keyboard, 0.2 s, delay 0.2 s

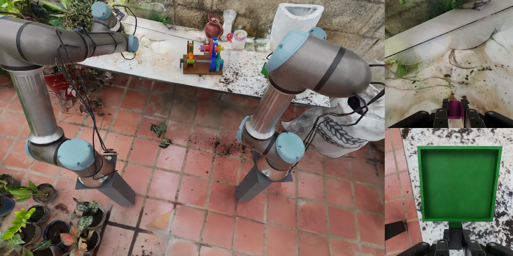R 476 878 795, -16 98 6, 42 1 91, 20. L -367 832 1063, 6 86 51, 80 26 -54, 21. Camera 944, 2 87 50, 100 -2 0

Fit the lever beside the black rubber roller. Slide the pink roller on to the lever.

R> a32 r12 w7 i1 q7 j2 x20 L> d22 r24 s26 i4 e13 j6 x20
